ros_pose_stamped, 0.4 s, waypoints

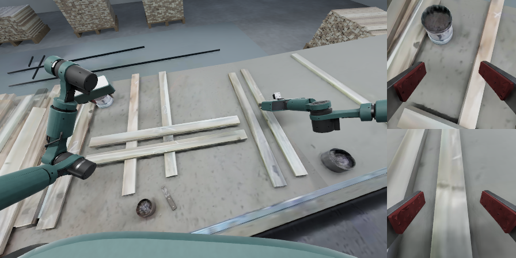R 765 -363 41, 69 11 -72, 15 -99 0, 70. L 697 463 141, 45 28 -85, 53 -85 0, 70. Base. Head 3 58. Camera 260 3 570, 54 4 -84, 4 -100 -3
right_pose: {position: {x: 0.7647, y: -0.3630, z: 0.0414}, orientation: {x: -0.924, y: -0.071, z: -0.375, w: 0.030}}
right_gripper: {position: 0.0700}
left_pose: {position: {x: 0.6968, y: 0.4626, z: 0.1410}, orientation: {x: -0.924, y: -0.267, z: -0.264, w: 0.075}}
left_gripper: {position: 0.0696}
base: {forward: 0.0000, left: 0.0000, turn_left: 0.000}
head: {pan: 0.051, tilt: 1.010}

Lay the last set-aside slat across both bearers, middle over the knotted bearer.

right_pose: {position: {x: 0.7646, y: -0.3631, z: 0.0183}, orientation: {x: -0.924, y: -0.071, z: -0.375, w: 0.030}}
right_gripper: {position: 0.0636}
left_pose: {position: {x: 0.6970, y: 0.4624, z: 0.1411}, orientation: {x: -0.924, y: -0.267, z: -0.264, w: 0.075}}
left_gripper: {position: 0.0695}
head: {pan: 0.051, tilt: 1.009}
